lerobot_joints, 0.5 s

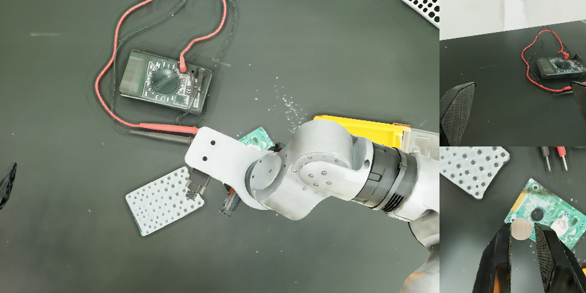R joints -72 -42 57 -15 111 75 -39, 223 -19 54, 15 30 -94, 90 -44 0, 18. L joints 3 27 58 -32 -17 51 -70, 237 276 152, 89 -38 -26, -38 -92 5, 82. Camera 148 -11 714, 17 2 -98, 0 -100 -2
{"right_j1.pos": -72.3, "right_j2.pos": -41.5, "right_j3.pos": 57.4, "right_j4.pos": -15.1, "right_j5.pos": 110.8, "right_j6.pos": 75.4, "right_j7.pos": -38.8, "right_grip.pos": 22, "left_j1.pos": 3.0, "left_j2.pos": 27.1, "left_j3.pos": 58.0, "left_j4.pos": -32.0, "left_j5.pos": -16.5, "left_j6.pos": 50.9, "left_j7.pos": -70.5, "left_grip.pos": 100}

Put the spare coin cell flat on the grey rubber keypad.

{"right_j1.pos": -81.8, "right_j2.pos": -24.9, "right_j3.pos": 64.2, "right_j4.pos": -7.7, "right_j5.pos": 101.8, "right_j6.pos": 76.1, "right_j7.pos": -28.0, "right_grip.pos": 4, "left_j1.pos": 3.0, "left_j2.pos": 27.1, "left_j3.pos": 58.0, "left_j4.pos": -32.0, "left_j5.pos": -16.5, "left_j6.pos": 50.9, "left_j7.pos": -70.5, "left_grip.pos": 100}
